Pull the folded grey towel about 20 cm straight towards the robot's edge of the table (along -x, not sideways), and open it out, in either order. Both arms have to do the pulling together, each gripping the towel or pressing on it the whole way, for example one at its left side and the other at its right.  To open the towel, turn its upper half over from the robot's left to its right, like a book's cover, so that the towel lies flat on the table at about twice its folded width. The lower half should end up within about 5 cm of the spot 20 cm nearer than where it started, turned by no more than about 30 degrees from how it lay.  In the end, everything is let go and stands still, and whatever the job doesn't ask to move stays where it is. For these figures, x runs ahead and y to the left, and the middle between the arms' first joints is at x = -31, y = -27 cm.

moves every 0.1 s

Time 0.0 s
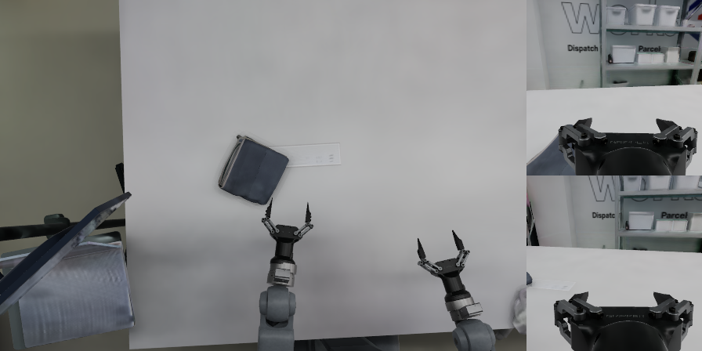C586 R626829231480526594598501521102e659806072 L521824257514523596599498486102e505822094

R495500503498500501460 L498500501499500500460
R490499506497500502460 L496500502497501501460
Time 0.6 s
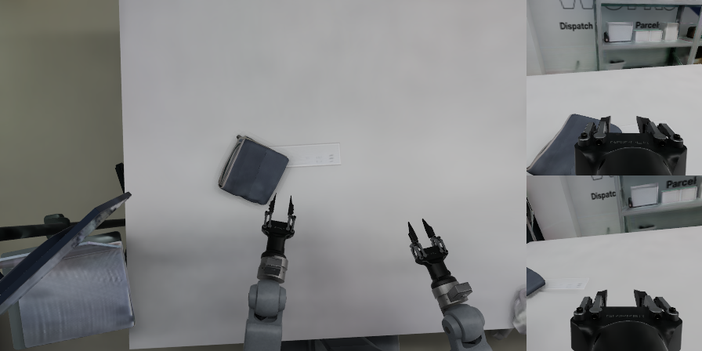C586 R610830240475541588596519519042e656818091 L515825259517540590598499482042e487818105

R432487538485498514500 L470501511485504506500
R431489538483498514500e542507622 L466512509481506509500e381400552
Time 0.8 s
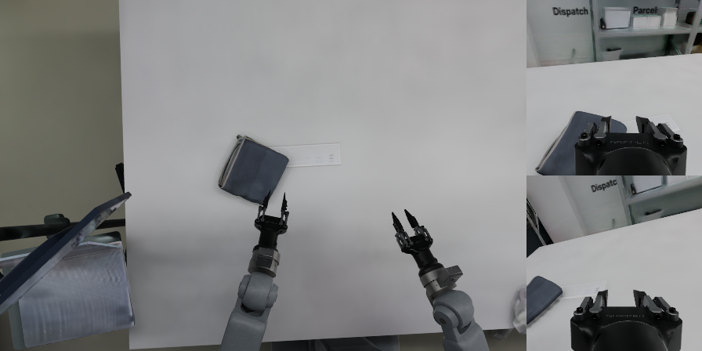C586 R597827247469546583593532517041e658823109 L511826261520550584597499478041e464803114

R428496537480496513500e518501622 L463514510480506510500e411396555
R422498539478496514500e482500613 L460514511481504510500e445405552
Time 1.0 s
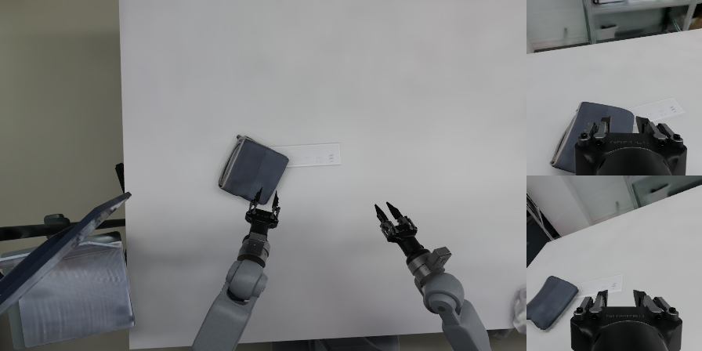C586 R583828253462555574589544513041e660823130 L504828263520563575596502473041e447782125

R423496540479497514500e457497594 L463517510482504508500
R429494537482498514500 L462518511482504508500
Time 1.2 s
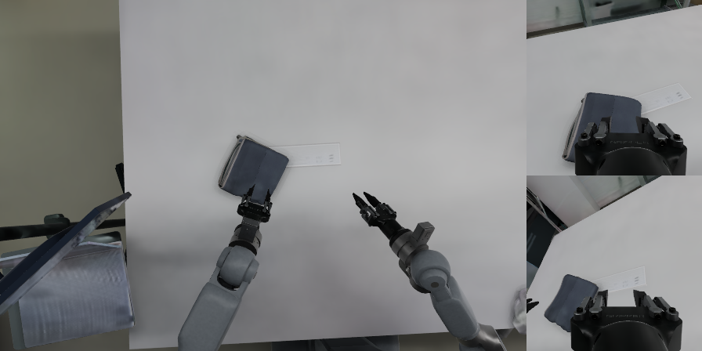C586 R567826261454561565583555507041e650823148 L499831265519572566595503469041e442767135

R433499531481499514500 L461519511481503507500
R433501529481499514500e453482553 L458522510479504508500e506415560
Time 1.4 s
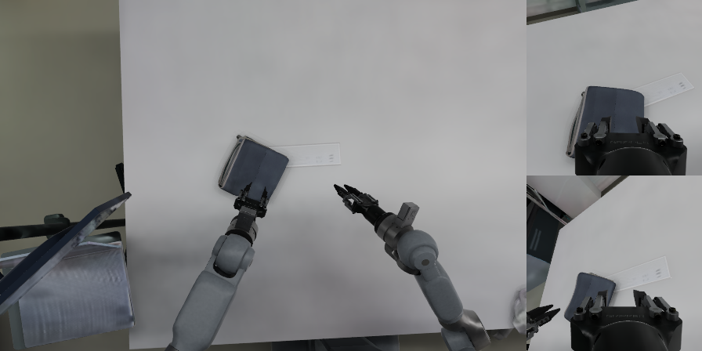C586 R553826267446563556576564500041e639821159 L497835266520578559594502465041e441757143

R433502527481499514500e464476552 L447524512476504510500e519404570
R437505527481499513500 L437525514474504511500e534405580
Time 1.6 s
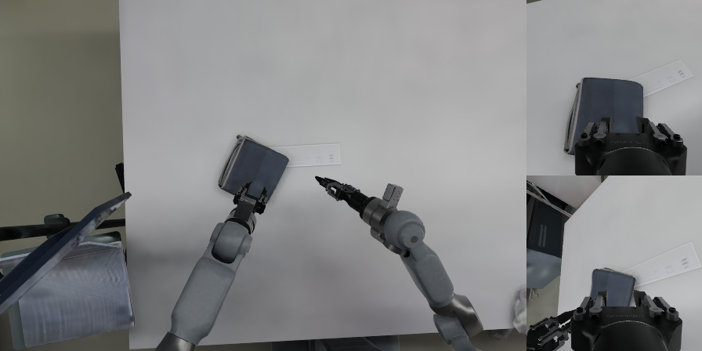C586 R543826271441564549571570494041e633817167 L498839266522583551593499462041e442750150

R441505521482499512500 L426521517475503513500e545413580
R449506519484499510500e498461550 L417514520478502515500e553428576
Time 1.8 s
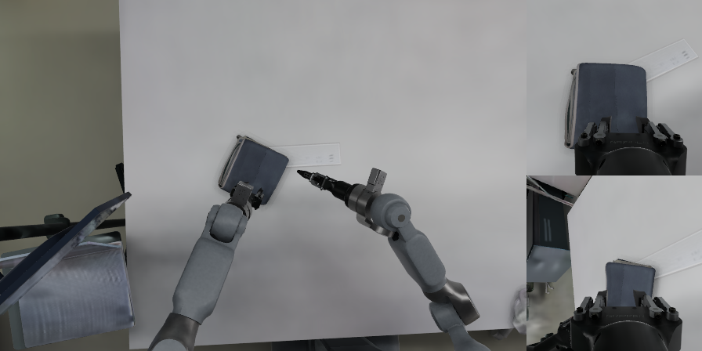C586 R526826275432563537561577483041e629809178 L492848266520592532590495457041e451736166

R462507516488499507500e503463542 L422505522484500514500e550452560
R474508515491500504500 L442500520491499510500e540479541
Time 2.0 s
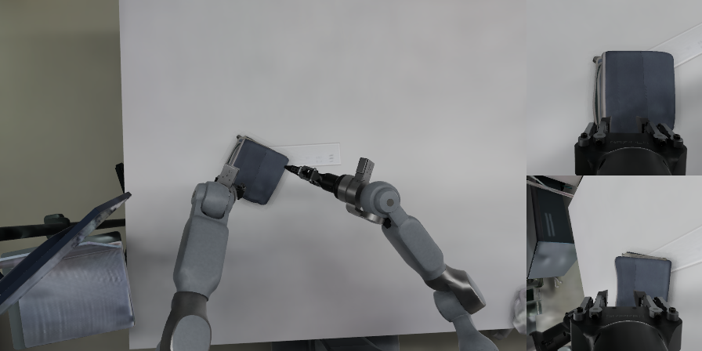C586 R518826278428562532557579477041e629802186 L478848271512597523590499456041e460727177

R483507509493500503500 L473504510495500505500
R488504505496500502500e501483515 L487505504497500503500
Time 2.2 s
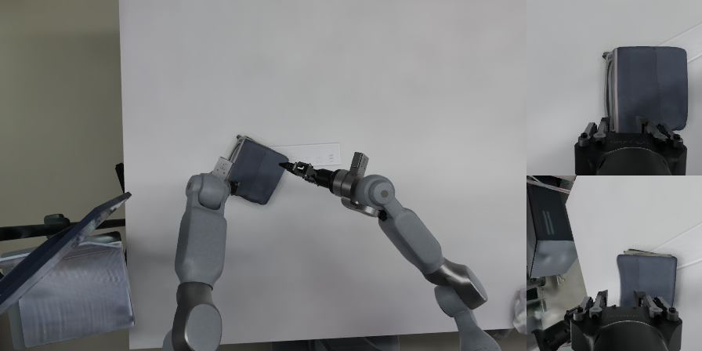C586 R514827279426561529555579473041e629798190 L474849272510598520590500456041e464727181

R495502503 L494503502
R501503502 L497501500e506497505
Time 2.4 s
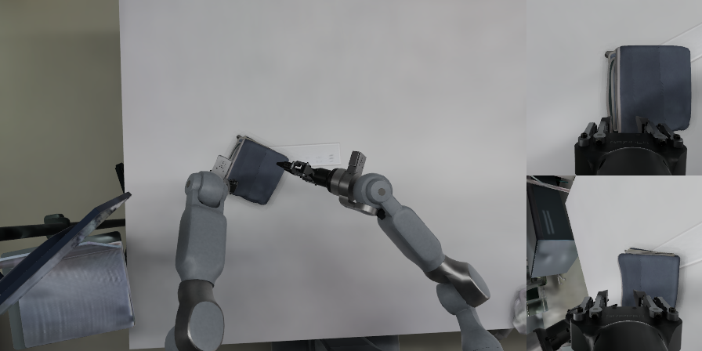C586 R514828280426561529555579473041e629796191 L473850272509598519590500457041e466727182

R502501501 Le505496504
hold
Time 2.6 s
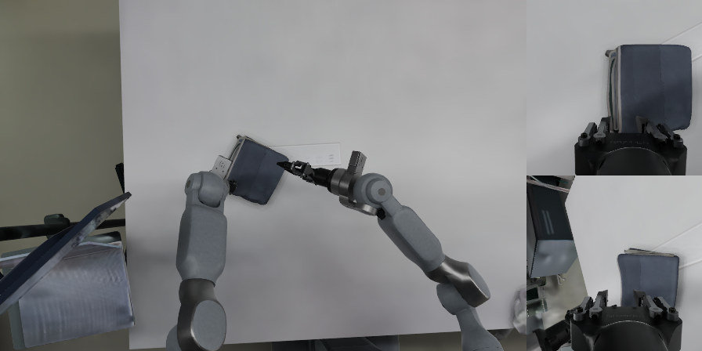C586 R514828280426561529555579473041e629796191 L473850272509598519590500457041e466726183

hold
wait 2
L502509501
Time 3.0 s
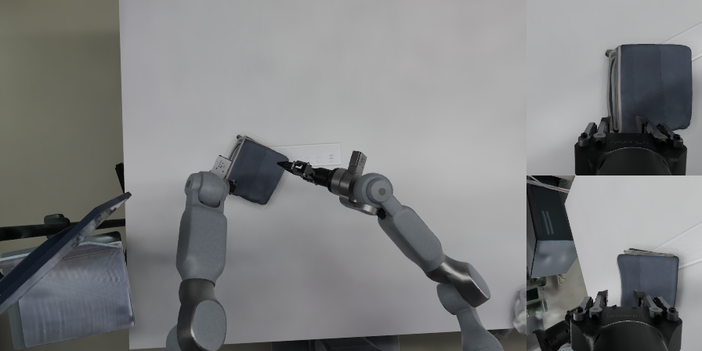C586 R514828280426561529555579473041e629796191 L473850273509598519590500456041e467727183

L504517501
R501500500e511490508 L503521500
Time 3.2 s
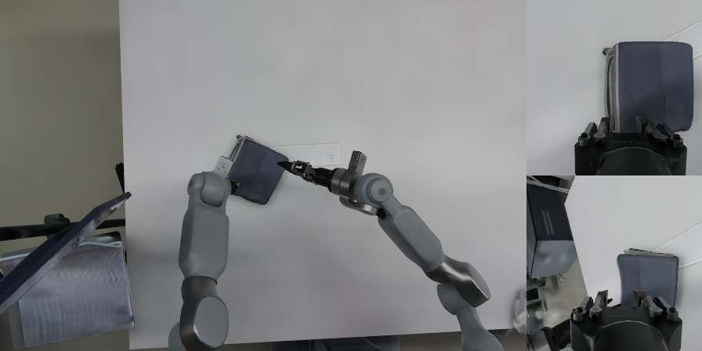C586 R514828280426561528554579472041e630795192 L474854272509598518590500456041e468728184

R502500501e515487511 L501519502e514505512
R505501502 L500514502e515501512
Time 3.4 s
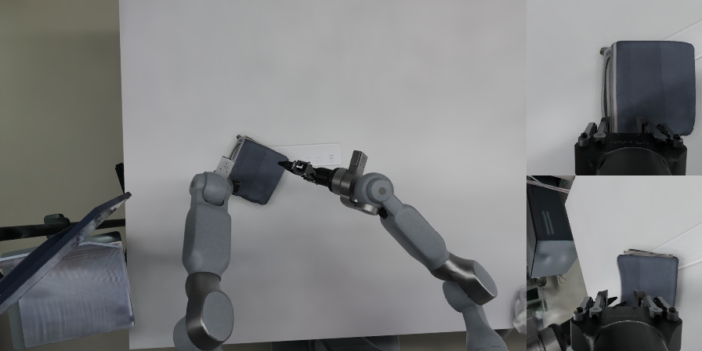C586 R515828280426561529555579473041e633793194 L476858273510598519590499456041e470729186

R502500500 L495510500
R501500499 L495507500
